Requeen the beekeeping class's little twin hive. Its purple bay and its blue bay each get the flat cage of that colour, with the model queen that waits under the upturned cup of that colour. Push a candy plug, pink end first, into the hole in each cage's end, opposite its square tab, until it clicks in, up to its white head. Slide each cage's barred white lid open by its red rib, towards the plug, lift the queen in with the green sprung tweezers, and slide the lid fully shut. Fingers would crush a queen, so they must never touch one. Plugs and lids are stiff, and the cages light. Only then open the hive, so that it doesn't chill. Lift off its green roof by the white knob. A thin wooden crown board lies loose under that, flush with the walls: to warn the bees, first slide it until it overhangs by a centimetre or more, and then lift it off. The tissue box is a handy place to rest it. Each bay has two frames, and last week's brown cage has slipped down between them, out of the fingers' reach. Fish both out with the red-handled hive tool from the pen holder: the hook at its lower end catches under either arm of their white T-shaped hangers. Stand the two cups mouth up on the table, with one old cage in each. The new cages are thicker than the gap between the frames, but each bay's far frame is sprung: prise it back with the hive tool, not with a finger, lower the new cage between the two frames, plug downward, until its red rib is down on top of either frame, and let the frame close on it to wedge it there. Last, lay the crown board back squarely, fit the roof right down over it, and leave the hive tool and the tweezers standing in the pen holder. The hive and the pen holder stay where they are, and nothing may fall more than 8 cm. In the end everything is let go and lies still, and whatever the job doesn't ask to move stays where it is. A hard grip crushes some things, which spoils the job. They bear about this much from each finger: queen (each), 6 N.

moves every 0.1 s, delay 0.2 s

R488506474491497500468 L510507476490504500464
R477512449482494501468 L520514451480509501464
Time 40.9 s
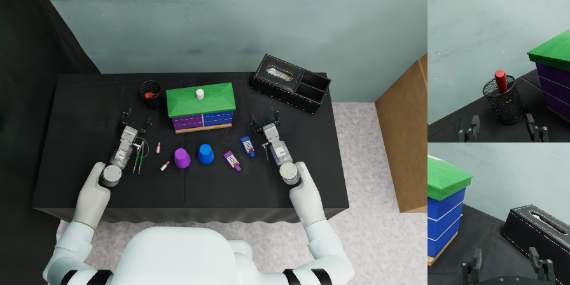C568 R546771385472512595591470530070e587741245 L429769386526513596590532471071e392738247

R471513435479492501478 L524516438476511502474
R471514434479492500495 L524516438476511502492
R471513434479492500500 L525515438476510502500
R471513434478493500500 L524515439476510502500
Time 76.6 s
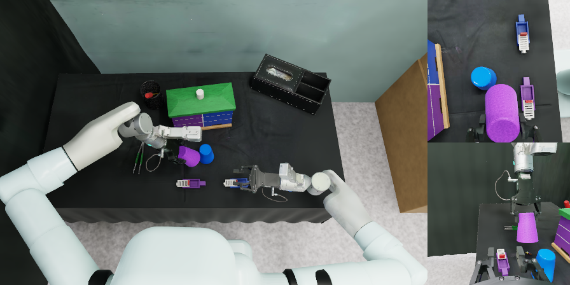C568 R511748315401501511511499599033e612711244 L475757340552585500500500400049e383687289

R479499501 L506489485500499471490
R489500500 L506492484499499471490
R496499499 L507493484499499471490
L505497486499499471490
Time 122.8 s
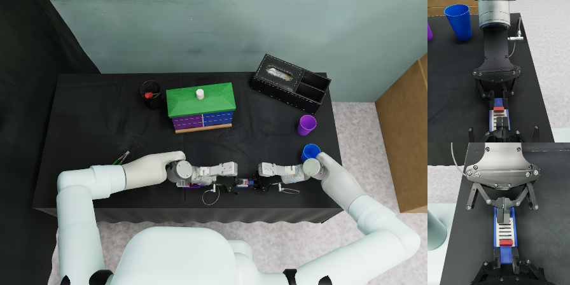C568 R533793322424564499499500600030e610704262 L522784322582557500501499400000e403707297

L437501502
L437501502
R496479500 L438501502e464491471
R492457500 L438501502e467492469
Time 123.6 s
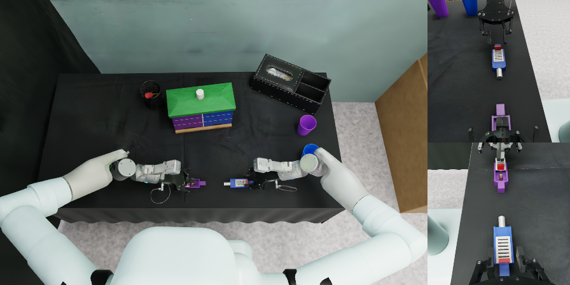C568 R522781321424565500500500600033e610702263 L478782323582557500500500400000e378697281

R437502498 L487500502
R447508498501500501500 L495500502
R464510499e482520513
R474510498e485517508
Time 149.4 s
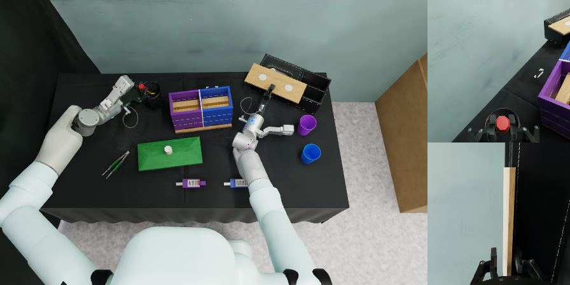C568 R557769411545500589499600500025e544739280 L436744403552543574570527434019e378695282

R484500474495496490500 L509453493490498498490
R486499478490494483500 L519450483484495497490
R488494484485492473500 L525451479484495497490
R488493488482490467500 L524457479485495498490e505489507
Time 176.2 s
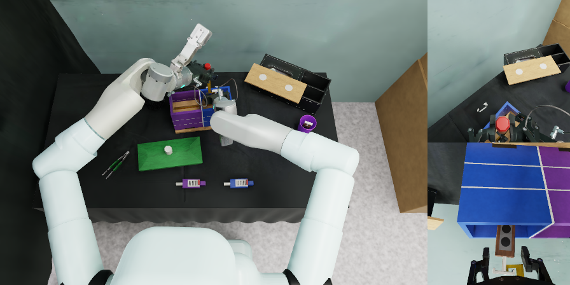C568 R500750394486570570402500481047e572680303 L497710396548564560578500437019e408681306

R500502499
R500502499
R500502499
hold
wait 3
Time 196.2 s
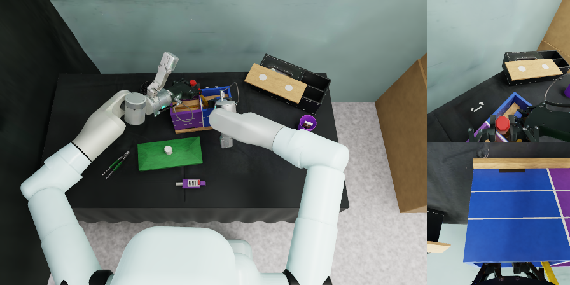C568 R504761395492576564401499488016e565679305 L485734396562548562576483437019e393697296

L502500497
L502500498
L502500498
L502500498
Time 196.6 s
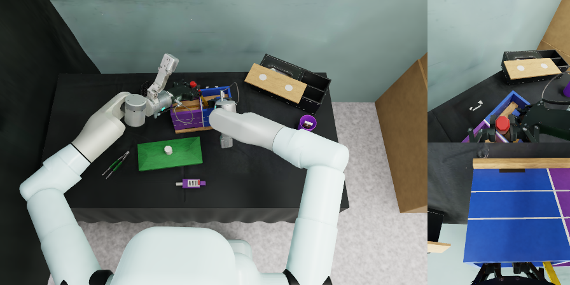C568 R504761395492576564401499488016e565679305 L485734395563548561575482437019e393696295

L502500499
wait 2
L501489499
L501478500
L499461502
L496453504
L483448501
L471447497
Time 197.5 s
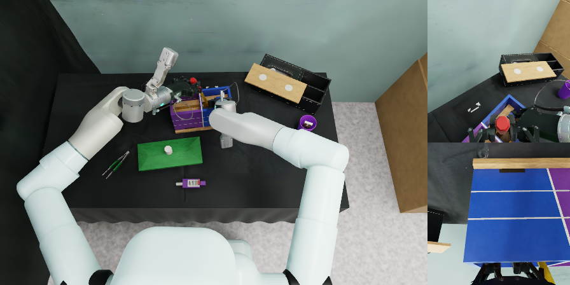C568 R504761395492576564401499488016e565679305 L485723395563549560575481437019e391693295

L454465494
L444483491
L445516491
L453536492e479513473
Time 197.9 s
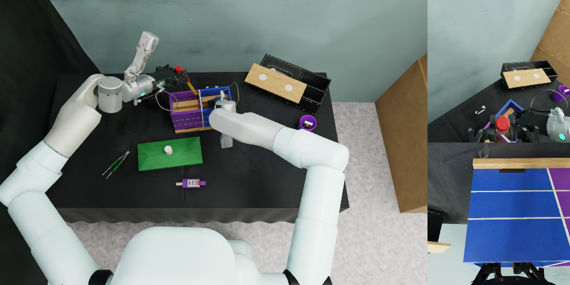C568 R504761395492576564401500488016e565679305 L470709392564548560575482436019e384688290

L475542493e490516484
L490533496
L500524498
L500526499
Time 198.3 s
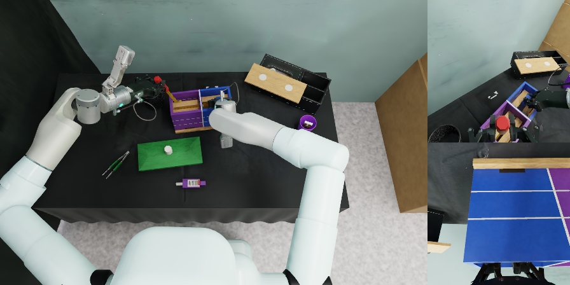C568 R504761395492576564401500488016e565679305 L458721390563548561575482437019e377691282

L499517500
L500508499
hold
hold
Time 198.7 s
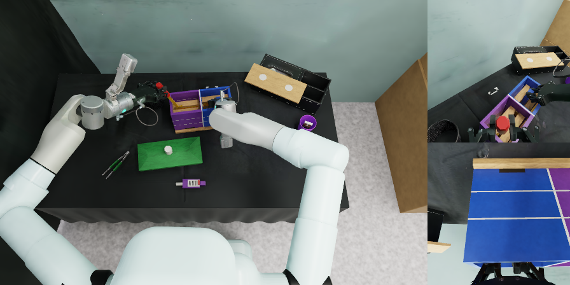C568 R504761395492576564401500488016e565679305 L458728390563548561575482437019e377693282

L500503500
L500506500501500499490
L500507500
L500508499
L500508500
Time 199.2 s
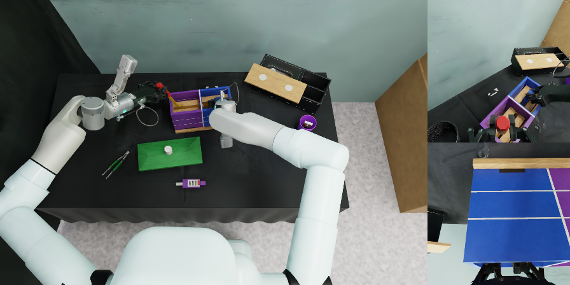C568 R504761395492576564401500488016e565679305 L458729390563547561575482437019e377693281

L500507500
L500507500
L500507500
L500507500
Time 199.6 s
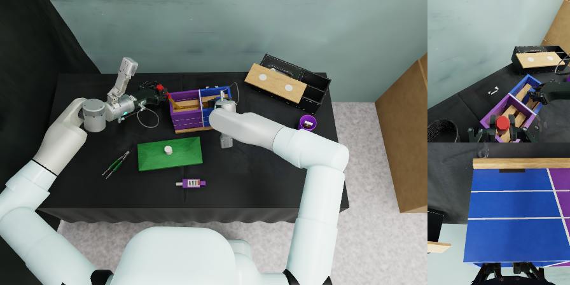C568 R504761395492576564401500488016e565679305 L458731390563547562575482437019e377694281

L500507500
L500508501
L500507501
L500505503
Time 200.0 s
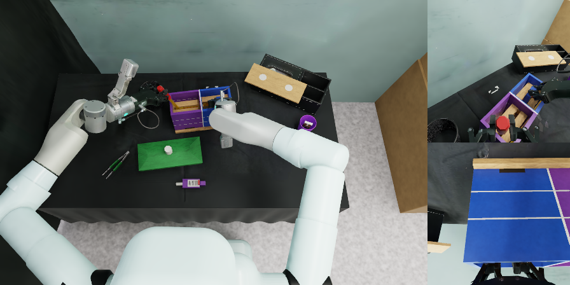C568 R504761395492576564401500488016e565679305 L458733390563547562575482437019e378695281

L500502506
L500501506
L500500506
L499500507
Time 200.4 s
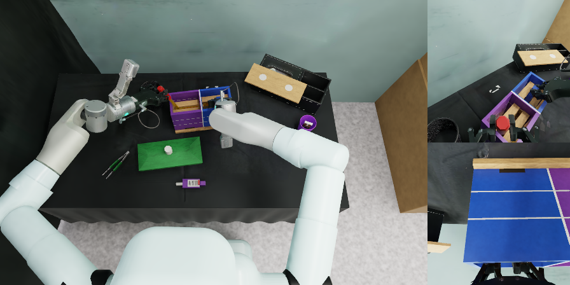C568 R504761395492576564401500488016e565679305 L458735392563547561575481437019e379696282

L499499506
L498499507
L498499508
L498499507
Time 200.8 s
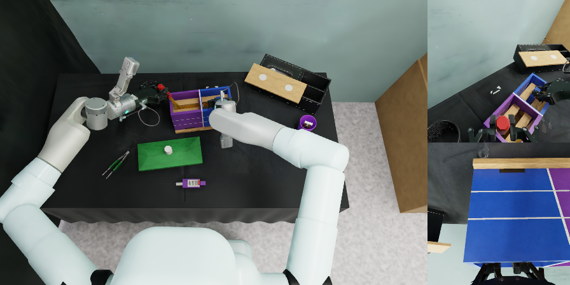C568 R504761395492576564401500488016e565679305 L458735394564547561575481437019e380696284

L499499504
L499499502
hold
hold
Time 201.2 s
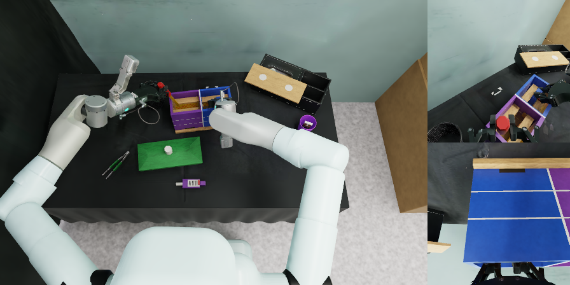C568 R504761395492576564401500488016e565679305 L457735395563547561575481437019e380696285

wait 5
R500500500501500500514
R500500500501500500513
R500500500500500500511
hold
R501482497
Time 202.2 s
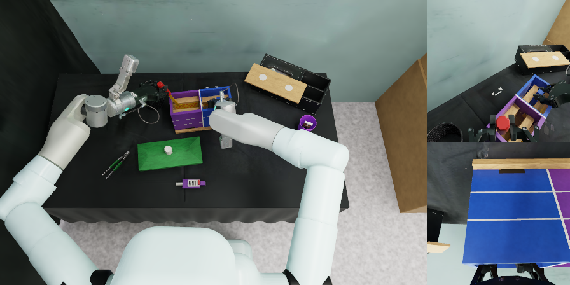C568 R504762395492576565401500488027e566678305 L457735395563547561575482437019e381695285

R501466493
R496460480496506512500
R493465467491513524500
R493475459487516530500
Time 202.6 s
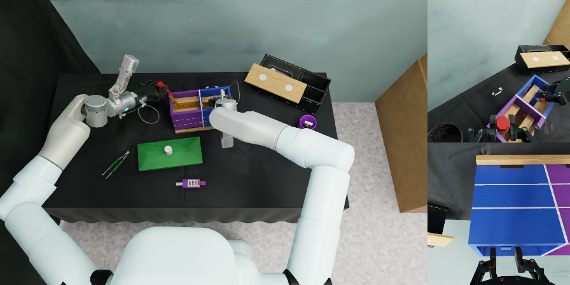C568 R504753391490577563401494492027e571676303 L457735395563547561575482437019e381695285

R493482457485517531500
R493494456482518530510
R493502456480518528510
R493510456479519527507
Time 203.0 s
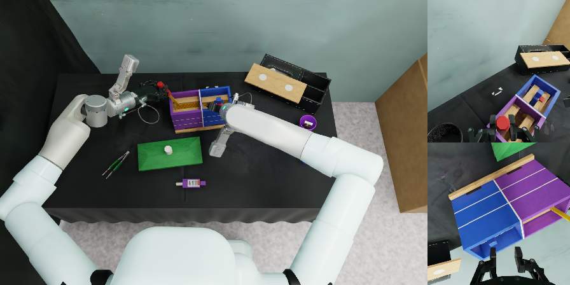C568 R500746374469581550414454522030e585678296 L457735395563547561575482437019e381695285

R493514455477519526500e526531479
R493521454475518524500e522533479
R493524454473518523500
R493530454471517521500
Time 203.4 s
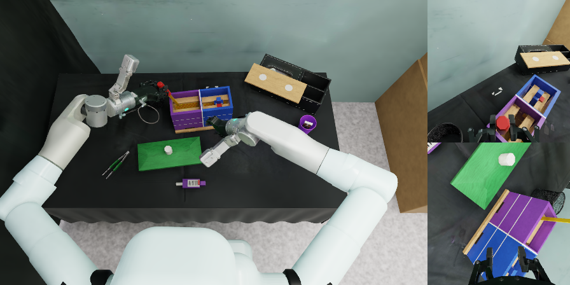C568 R497751356450580535446440559037e595688288 L457735395563547561575482437019e381695285

R494534455470517520500
R494544454469517517500
R494550453467516515500
R495549460471513512500
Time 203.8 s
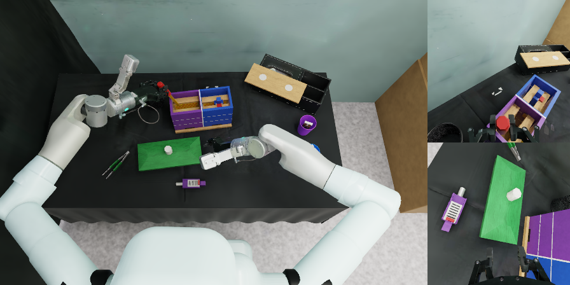C568 R493763338434573516480461590037e600699281 L457735395563547561575482437019e381695285

R497545468476511509500
R498534477482507507500
R498526482487505505500
R499514491493503502500
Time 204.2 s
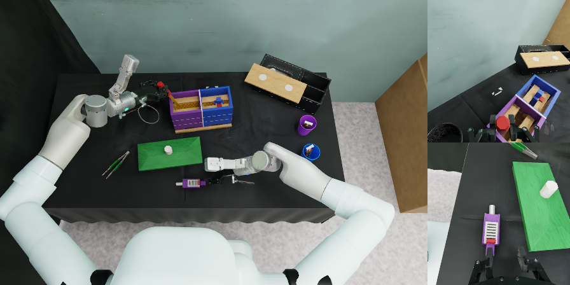C568 R491780324425566503498493600037e601707277 L457735395563547561575482437019e381695285

R499505496
hold
hold
hold
